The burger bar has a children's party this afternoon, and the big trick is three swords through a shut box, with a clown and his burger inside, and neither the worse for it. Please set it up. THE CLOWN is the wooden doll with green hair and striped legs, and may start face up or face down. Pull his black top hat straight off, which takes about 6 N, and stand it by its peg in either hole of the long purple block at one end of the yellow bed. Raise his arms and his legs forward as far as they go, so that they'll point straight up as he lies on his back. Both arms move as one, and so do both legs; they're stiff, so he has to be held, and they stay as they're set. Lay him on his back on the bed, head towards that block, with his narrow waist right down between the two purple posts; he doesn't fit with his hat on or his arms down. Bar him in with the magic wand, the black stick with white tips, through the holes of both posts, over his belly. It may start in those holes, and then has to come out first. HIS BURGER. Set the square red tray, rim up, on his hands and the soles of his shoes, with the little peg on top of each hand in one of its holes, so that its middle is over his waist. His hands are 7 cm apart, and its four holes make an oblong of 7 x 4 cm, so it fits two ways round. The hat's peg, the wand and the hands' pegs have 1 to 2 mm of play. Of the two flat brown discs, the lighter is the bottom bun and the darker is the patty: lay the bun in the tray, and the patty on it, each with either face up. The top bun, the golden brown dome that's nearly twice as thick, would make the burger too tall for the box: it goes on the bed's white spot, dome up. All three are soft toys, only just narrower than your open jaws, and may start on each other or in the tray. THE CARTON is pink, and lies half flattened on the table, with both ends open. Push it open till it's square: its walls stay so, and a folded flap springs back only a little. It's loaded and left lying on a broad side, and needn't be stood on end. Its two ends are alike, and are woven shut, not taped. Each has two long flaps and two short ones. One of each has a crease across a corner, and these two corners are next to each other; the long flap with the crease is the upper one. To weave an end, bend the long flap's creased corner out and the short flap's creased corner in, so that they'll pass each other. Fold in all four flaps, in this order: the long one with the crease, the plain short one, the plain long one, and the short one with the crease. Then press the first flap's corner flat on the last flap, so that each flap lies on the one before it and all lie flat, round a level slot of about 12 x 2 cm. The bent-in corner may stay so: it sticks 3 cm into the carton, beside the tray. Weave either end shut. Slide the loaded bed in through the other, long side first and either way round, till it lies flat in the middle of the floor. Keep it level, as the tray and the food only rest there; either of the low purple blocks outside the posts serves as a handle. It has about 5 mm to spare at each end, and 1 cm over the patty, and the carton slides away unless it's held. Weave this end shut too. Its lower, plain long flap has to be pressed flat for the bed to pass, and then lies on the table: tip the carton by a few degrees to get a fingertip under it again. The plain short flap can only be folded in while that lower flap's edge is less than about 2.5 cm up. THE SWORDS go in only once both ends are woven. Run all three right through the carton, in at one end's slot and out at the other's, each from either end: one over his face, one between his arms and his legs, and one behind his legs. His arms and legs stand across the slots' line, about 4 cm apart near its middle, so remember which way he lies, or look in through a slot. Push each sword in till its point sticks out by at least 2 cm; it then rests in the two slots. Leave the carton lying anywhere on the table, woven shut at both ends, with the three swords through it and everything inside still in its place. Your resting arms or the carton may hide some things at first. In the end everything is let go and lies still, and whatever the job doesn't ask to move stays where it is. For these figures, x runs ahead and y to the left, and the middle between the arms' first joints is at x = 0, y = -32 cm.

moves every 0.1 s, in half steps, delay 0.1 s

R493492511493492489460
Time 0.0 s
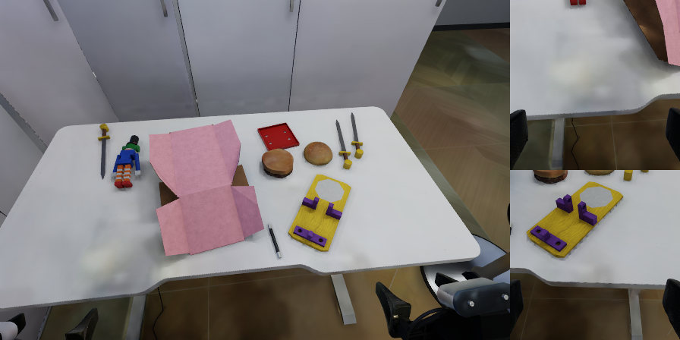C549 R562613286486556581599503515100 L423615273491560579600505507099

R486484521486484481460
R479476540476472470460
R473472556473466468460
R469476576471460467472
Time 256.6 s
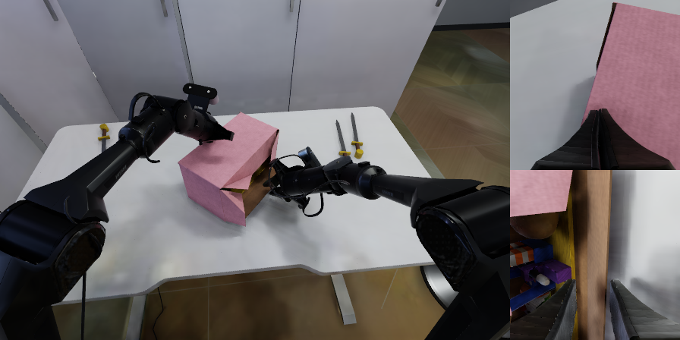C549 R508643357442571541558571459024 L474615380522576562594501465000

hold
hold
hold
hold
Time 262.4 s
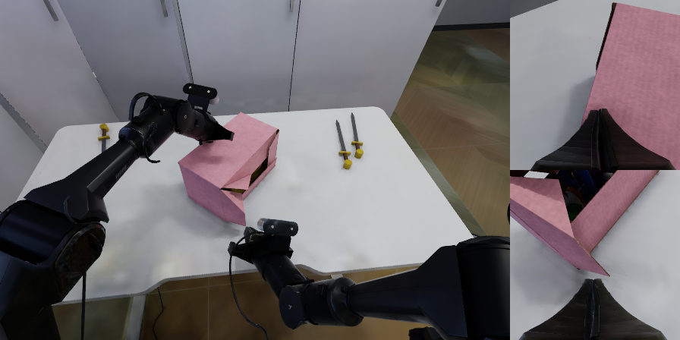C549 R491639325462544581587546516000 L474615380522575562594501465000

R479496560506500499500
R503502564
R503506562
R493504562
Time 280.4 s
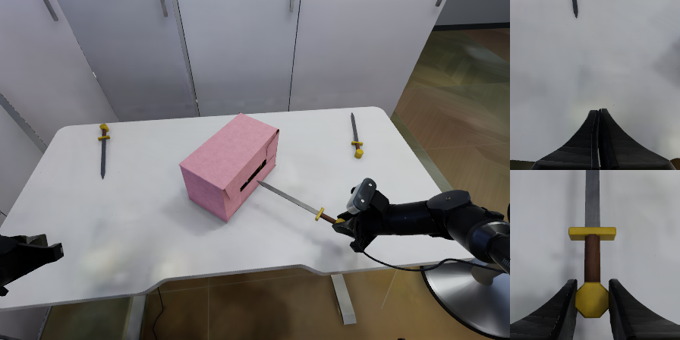C549 R545635325447577536556500583022 L412601298486570570598501519000

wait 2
R493500509
R487500515500498500490
R480500522
R475500530
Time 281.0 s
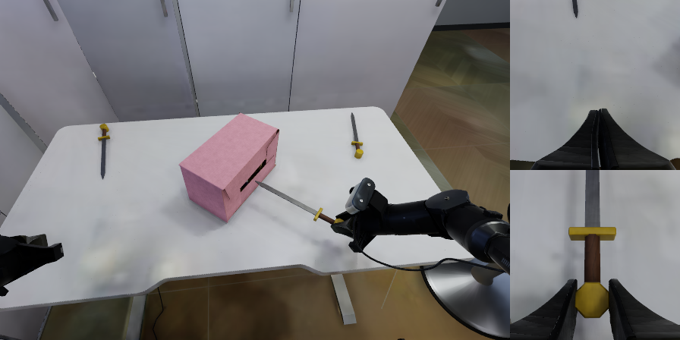C549 R544635325446577535555501584022 L412601298486570570598501519000

R467500539
R458500547
R449500552
R445500556
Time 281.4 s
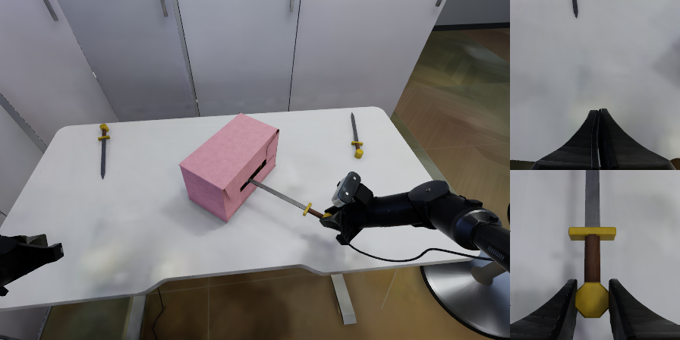C549 R538635329446577534554501584022 L412601298486570570598501519000

R443500555504504498490
R441500557504504498490
R441498557504504498490
R439498557
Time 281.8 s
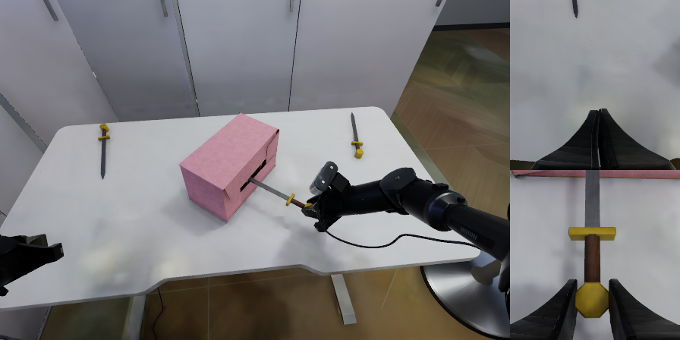C549 R528635336446577534554501584022 L412601298486570570598501519000

R445498552
R450500548
R460502543504502496490
R469502537504502496490
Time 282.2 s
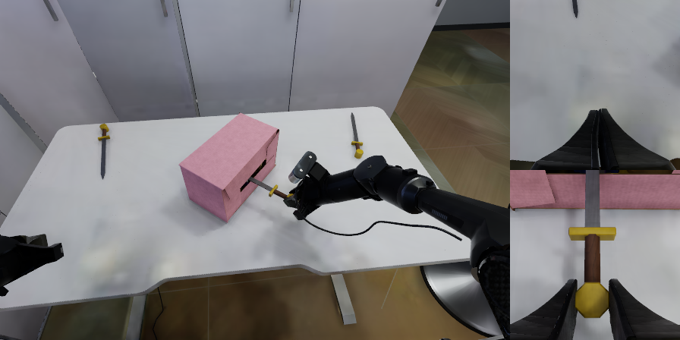C549 R518635342445576534555503584022 L412601298486570570598501519000

R473502534504502496490
R473502534504502496490
R482502527504502496490
R484502525506500495490
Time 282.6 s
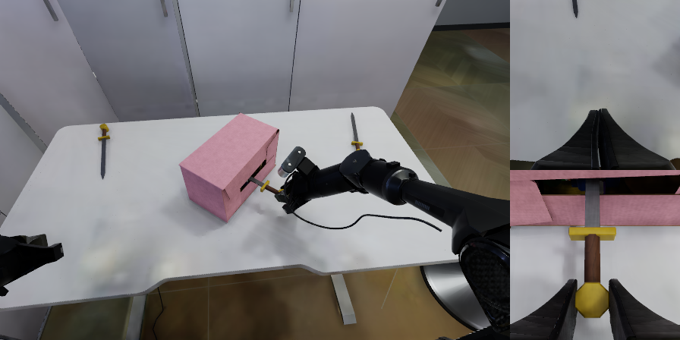C549 R513635346445576534556503583022 L412601298486570570598501519000

R484504525506500495490
R484504527506500497490
R488504523506502497490
R490502521506502497490
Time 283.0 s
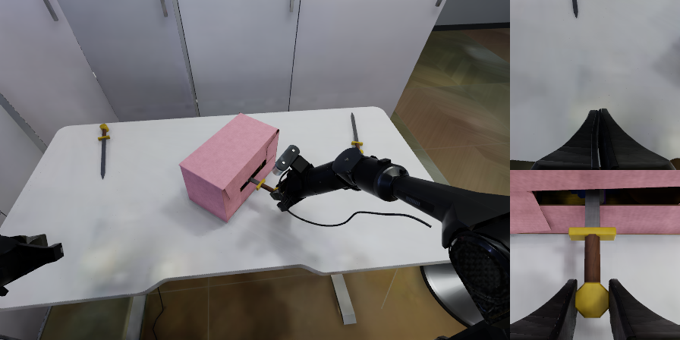C549 R511636347445577534555503583022 L412601298486570570598501519000

R488502523504502496490
R486502525504500496490
R486502525506500497490
R490502519506500497490
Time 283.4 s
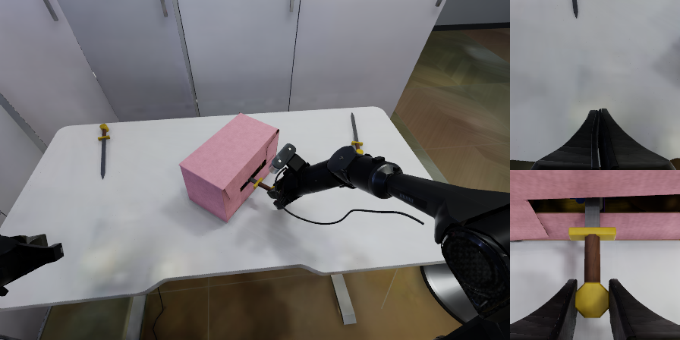C549 R509637349445577533555503583022 L412601298486570570598501519000

R495502516506500497490
R497500516506502497490
R497500516506502497490
R497500516506502497490
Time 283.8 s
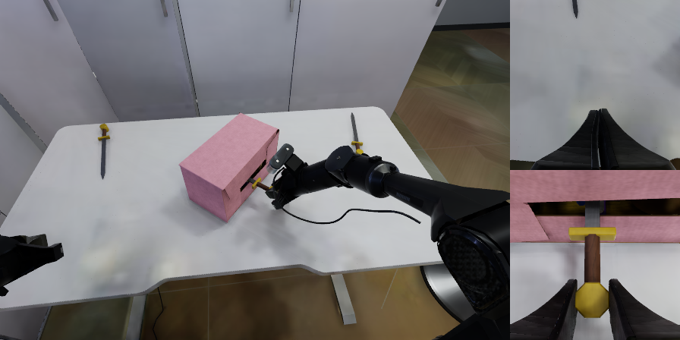C549 R508637349446577533555503583022 L412601298486570570598501519000

R499500516506500497490
R501500512
R501498508
R500498504
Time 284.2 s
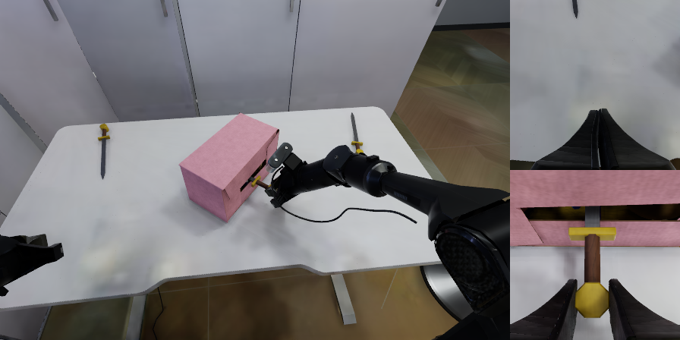C549 R508637351446577535556501583022 L412601298486570570598501519000

hold
hold
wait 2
R500500500500500500514
R500500500500500500510
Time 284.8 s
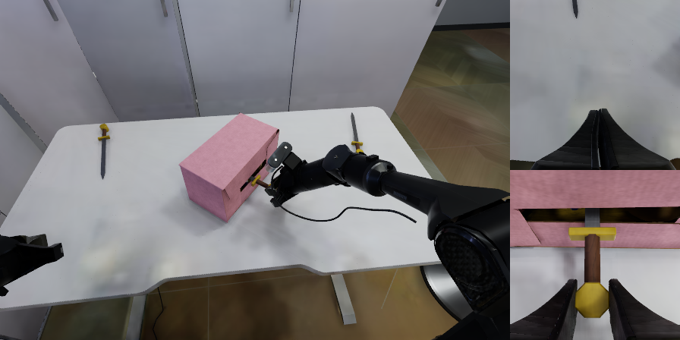C549 R508637351447577536556500583023 L412601298486570570598501519000

R500500500500500500507
hold
hold
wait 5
R509484493500500500511
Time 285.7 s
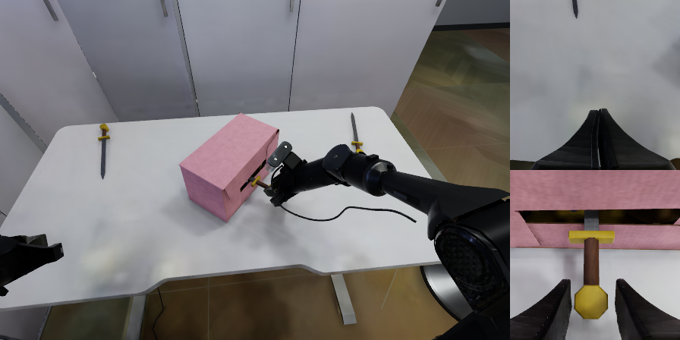C549 R508637351447577536556500583031 L412601298486570570598501519000

R517464487500500500511
R533452489498506500506
R547446492498510502500
R575462518498526502500
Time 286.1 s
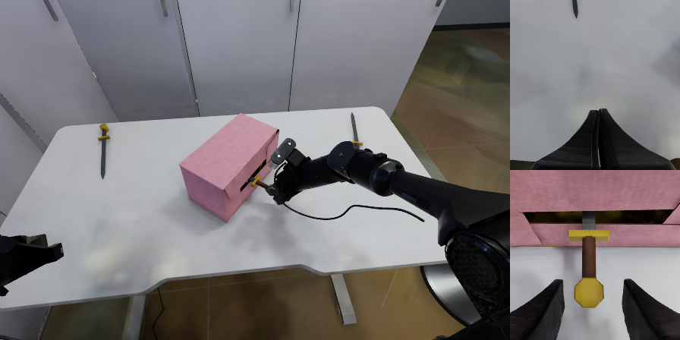C549 R512631350448577538558499581041 L412601298486570570598501519000

R595478540498540502500
R617490560498552500500
R630494573500560500500
R636492580502564500500
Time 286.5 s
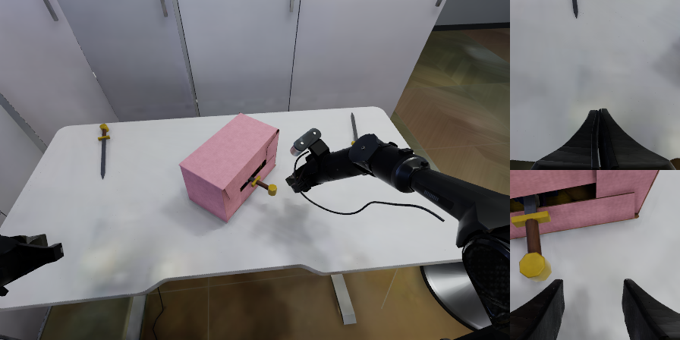C549 R528630358459578547576501565041 L412601298486570570598501519000

R638494582500566500500
R640500582500566500500
R642502580498566498500
R640502580500566498500
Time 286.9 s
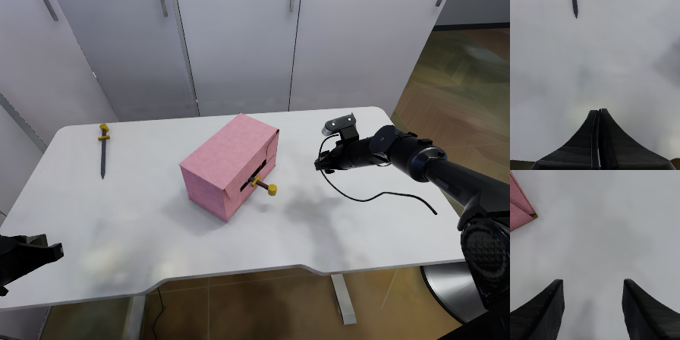C549 R550630371479578558594502533041 L412601298486570570598501519000

R640502578500566498500
R628500571500560500500
R617500562500554500500
R590500546500542500500
